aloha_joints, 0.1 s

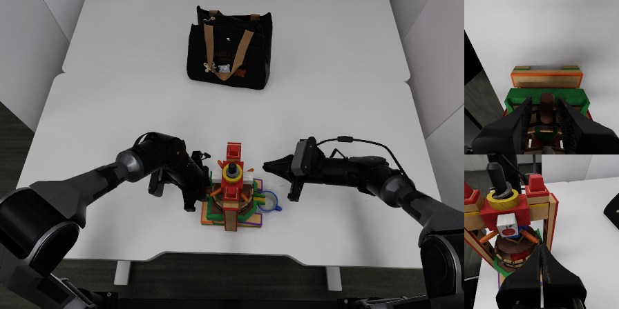R joints 3 94 -43 -93 -57 46, 300 -86 178, 23 88 -42, 97 -25 0, 0. L joints -35 101 -65 -18 50 -110, 267 68 94, -4 -29 -96, 100 -6 -2, 33. Camera -3 -9 848, 44 1 -90, 3 -100 0
[-0.605, 1.756, -1.136, -0.320, 0.867, -1.915, 0.33, 0.057, 1.644, -0.749, -1.616, -0.987, 0.811, 0.00]

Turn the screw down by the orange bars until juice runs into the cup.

[-0.570, 1.647, -1.187, -0.299, 1.000, -1.902, 0.33, 0.057, 1.644, -0.749, -1.616, -0.987, 0.811, 0.00]
